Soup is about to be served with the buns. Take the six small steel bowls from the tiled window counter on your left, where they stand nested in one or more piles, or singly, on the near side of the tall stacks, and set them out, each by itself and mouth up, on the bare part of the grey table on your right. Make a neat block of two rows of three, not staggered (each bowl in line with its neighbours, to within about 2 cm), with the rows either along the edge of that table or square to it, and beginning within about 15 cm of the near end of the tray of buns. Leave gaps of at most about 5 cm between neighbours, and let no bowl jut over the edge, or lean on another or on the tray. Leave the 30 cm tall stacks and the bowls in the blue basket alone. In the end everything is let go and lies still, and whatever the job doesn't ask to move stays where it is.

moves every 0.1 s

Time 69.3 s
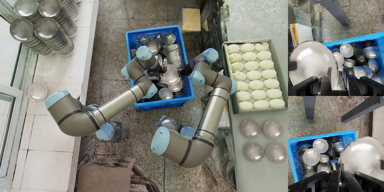C576 R554774351467594501406467505003 L521773352534594498406534504027

R507501499 L492475501500500500509
R515501498 L490469501
R529502495 L480472500
R537503493500501501498 L472480500500498499500
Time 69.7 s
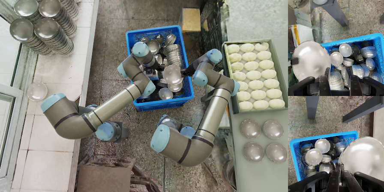C576 R558774350467594501406467505002 L517763352533594498406533504036

R550504489500505500498 L460490498500494499500
R556504485500508500498 L453495498500491500500
R565505479500513500498 L444498497500486500500
R569506476500516500498 L440500497500483500500
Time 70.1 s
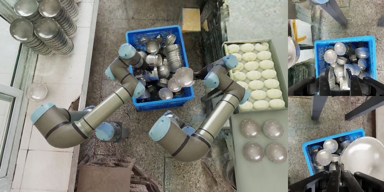C576 R582776344467594506407466516002 L497761351534594502406534492036

R573507473500519500498 L437502497500480500500
R572507472500519500498 L437503497500480500500
R573506472500520500498 L436503497500480500500
R572506473500520500498 L436504497500480500500
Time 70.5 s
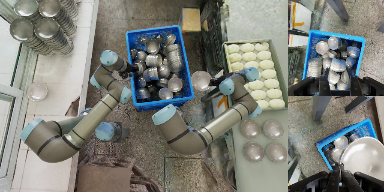C576 R609778334469594513414466538003 L474762350532594511411534468036

R573507473500521500498 L436504497500480500500
R573506474500521500498 L436505496500480500500
R573506473500521500498 L436504495500480500500
R573506473501521500498 L436505495500480500500
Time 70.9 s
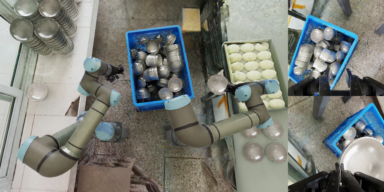C576 R635781324474594521427467560003 L451763348528594518422534447036

R572507470501521500498 L436505494500480500500
R571507468501521500498 L436505493501480500500
R569507464500521500498 L437504491501480500500
R568507461500521500498 L437504490500480500500
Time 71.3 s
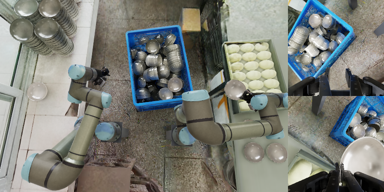C576 R661783312481594528445466577003 L427765345522594526438534429036

R564507456500522500498 L437504490500480500500
R562507453500522500498 L436505489500480500500
R557508448501521500498 L437505488500480500500
R554508445501521500498 L437505487500480500500
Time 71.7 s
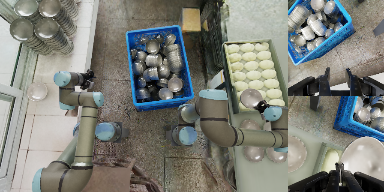C576 R683786294489594532468466588003 L404767341515594530458534416036

R548509439501521500498 L438505486500480500500
R544509437500522500498 L438505485500480500500
R538509433500521500498 L438505484500480500500
R534508431500521500498 L438504483500480500500
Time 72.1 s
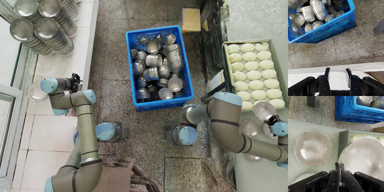C576 R697789274497594534490466594003 L384769336508594532478533408036

R527508427500521500498 L438503482501480500500
R522508426500521500498 L439503482501480500500
R515508424501521500498 L439504481501480500500
R512508424501521500498 L439503480500480500500
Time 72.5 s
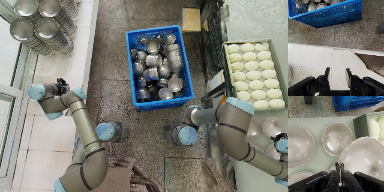C576 R706792246506594533515466593003 L362771329499594534502534406036

R509508423501522500498 L439503479500480500500
R508507423500522500498 L439503479500480500500
R507507422500522500498 L439505479500480500500
R507508422500521500498 L438505479500480500500
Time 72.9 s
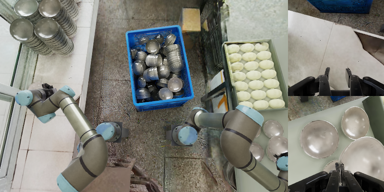C576 R709795214516594530543466584003 L337773320490594532529533410036

R509509422500522500498 L439506480500481500500
R510509423500522500498 L441507481500482500500
R512510428500520500498 L447509484500486500500
R513512433501517500498 L452510487500489501500
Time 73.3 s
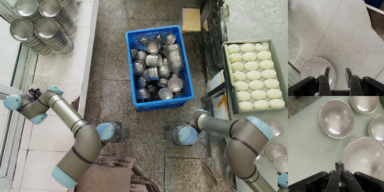C576 R713799187523594525563466570003 L317776313484594529547533418036

R514514445501512500498 L461513491501494501500
R515514453500508499498 L467514494501497501500
R515513468500503499498 L479515499
R514512476 L487515502
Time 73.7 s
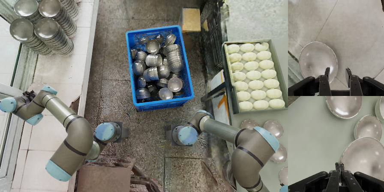C576 R717803172526594523569465563003 L307781311482594529550534420036

R508507489 L495510503
R503503496 L498505501
hold
hold
R503510499 L498509504
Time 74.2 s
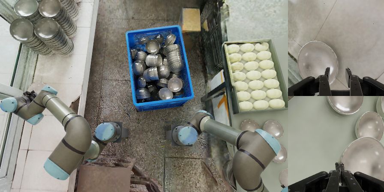C576 R719805169526594523569465563003 L305783312482594529550534420036

R505521498 L496519507
R507534497 L496527509
R506539498 L496527509
R504540498 L497521507
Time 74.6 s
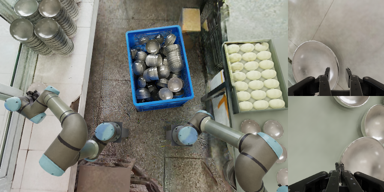C576 R722816168526594523569465563003 L304792315482594529550534420036

R502538500 L498516506
R501532501 L500507503499500500464
R500527501 L500503501499500499464
R500519501 L500500500500500500465
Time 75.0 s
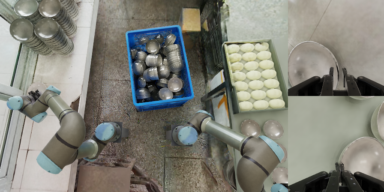C576 R722827167526594523569465563003 L304795316482594528550533420013

R500514501 L499499500501499500480
R500507500500500501534 L500500500500500500495
R500504501500500501534
R499501501500500501533 L501489500
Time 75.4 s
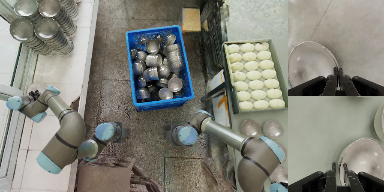C576 R722830167526594523569465563016 L304794316482594528550533420004

R500501500500500500520 L501478500
R497492498500500500508 L501463501
R494483496 L501457501
R491471493 L501458501
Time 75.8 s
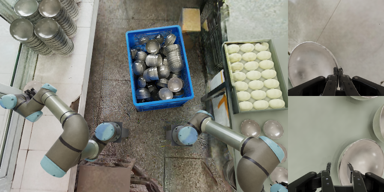C576 R721826167525594523569465563036 L304782315483594528550533420004

R492465491 L501464500
R492467491 L500480501
R493472493 L500491501
R496484496
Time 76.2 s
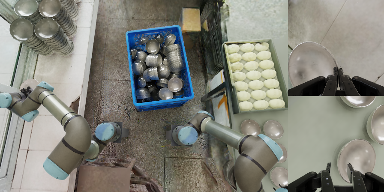C576 R718817164525594523569465563036 L304775316483594528550533420004

R499492498
R500498499
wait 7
R496492507 L509497501
R491484513 L518495501
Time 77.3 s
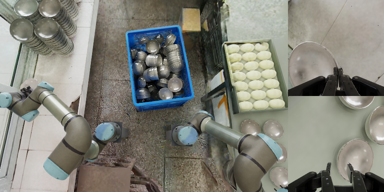C576 R717813165526594523569465563036 L306774316482594529550534420004

R485478529500497500500 L531495503500502500496
R482480540500494500500 L537497504500504500496
R479480555500487500500 L546498507500510500496
R478481562500483500500 L552499508500514500496
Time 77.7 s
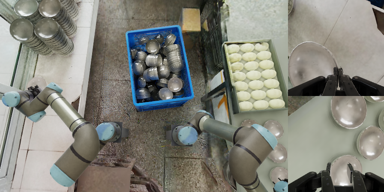C576 R710805180524594525562465570036 L320773318484594530544534417004

R477482570500479500500 L559500511500519499496
R476484573500479500500 L563500512500521499496
R476485574500478501500 L565501514499522500496
R476485574500478501500 L565501515500522500496
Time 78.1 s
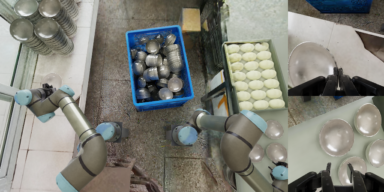C576 R702798206516594531541465584036 L342772323492594533521534408004

R476486573500478501500 L564502517500522500496
R476486574500479500500 L564501517500522499496
R475486573500479500500 L564502518499522500496
R473486573500478500500 L564502517499522500496
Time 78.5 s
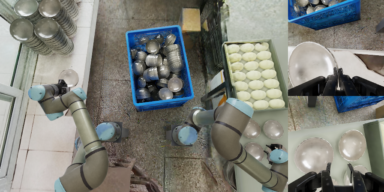C576 R693793233507594534517465592036 L365772329502594534495534406004

R470486571500478500500 L564502517500522500496
R467486570499478500500 L564501516500522500496
R463486567499479500500 L564501515500521499496
R460486566499478501500 L565502514499521500496
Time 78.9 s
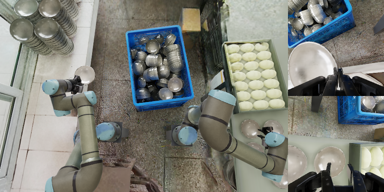C576 R681787258498594534491466594036 L389772336511594533469534411004

R457486564500478501500 L565502513499521500496
R455486563500478501500 L565502513499522500496
R452486560500478500500 L564502512500521500496
R449486558500478500500 L564502511500521500496
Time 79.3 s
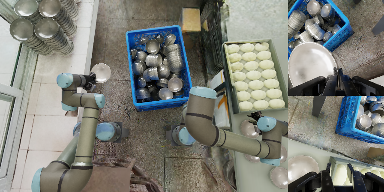C576 R667782278489594532469466589036 L410772340519594529449534421004

R446486554500478500500 L564502511500520500496
R444487553500479500500 L564501511499521500496
R442487550499478500500 L565501510499520500496
R440487549499478501500 L566500509500521500496
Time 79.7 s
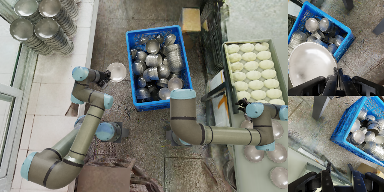C576 R644776300480594527443466575036 L436772345526594522428534439004

R438487545499478501500 L566501508500520500496
R437487544500479501500 L565500508500520500496
R435487541500478500500 L565501507499520500496
R434488539500478500500 L565500506500520500496
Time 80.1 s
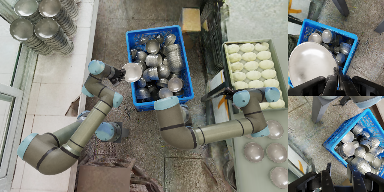C576 R624771314474594521427466559036 L457772347530594516417534456004

R433487538500478500500 L566501506500520500496
R434487538500479500500 L565501506500519500496
R434486538500478500500 L565501507499519500496
R434487538500478500500 L565500506500519500496
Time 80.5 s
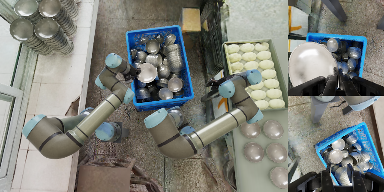C576 R597766330469594512412466533036 L484772350533594507408534481004

R434488538499478500500 L564501506500518500496
R433490538499479500500 L563501506500518500496
R436492536499482500500 L557501505499514500496
R440495533500486500500 L552501503500511500496
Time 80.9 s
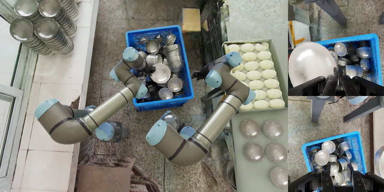C576 R573762343467594503406467510036 L506772352534594500406534500004

R449501528500492501500 L543502500500506500496
R456506523500496500500 L538501499500503500496
R471513515 L528501499
R480517509 L522501499
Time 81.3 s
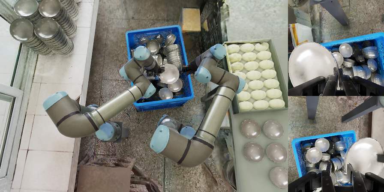C576 R558764351467594502406467505036 L519772352534594498406534504004

R491514503 L512501500
R496507501 L505501500
R500502500
hold
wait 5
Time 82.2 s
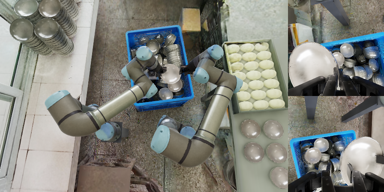C576 R557766352467594502406467505036 L521772352534594498406534504004

hold
R495508499
R491516499
R490518499
R492513500
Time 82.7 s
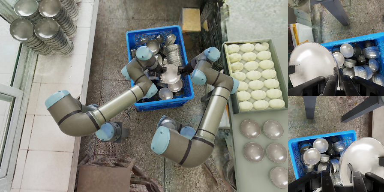C576 R554771351467594501406467505036 L521772352534594498406534504004

R496506500500500501464
R498502500500500501464
R500500500500500500466
R500499500500500500481
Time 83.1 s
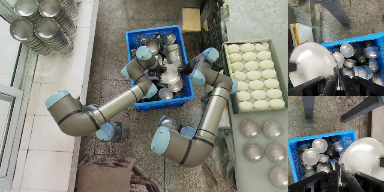C576 R553772351466594501406466505004 L521772352534594498406534504004

hold
hold
hold
hold
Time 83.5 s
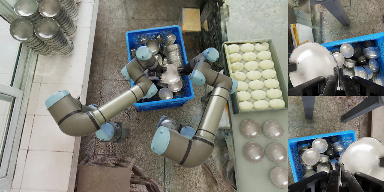C576 R553772351466594501406466505004 L521772352534594498406534504004

L500500500500500500532
L500500500500500500532
L496491500500500500532
L493482501500500500520
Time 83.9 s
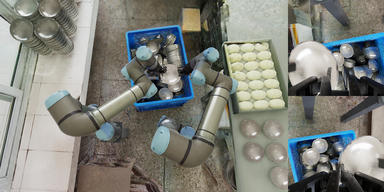C576 R553772351466594501406466505003 L520771352534594498406534504033

R508501500 L489466501500500500508
R516501499 L487458501
R529503496 L485453501500501499540
R536503493 L485455501501501499540
